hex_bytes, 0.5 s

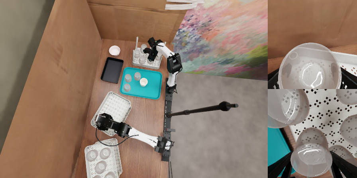R 181 1198 657, -8 100 2, 43 2 90, 60. L -257 1011 41, -82 51 26, 31 2 95, 71. Camera 1310, 0 96 27, 100 0 0

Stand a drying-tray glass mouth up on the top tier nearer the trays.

8147FF7D77F48078008AB7FC8067E87F180F80A1F7
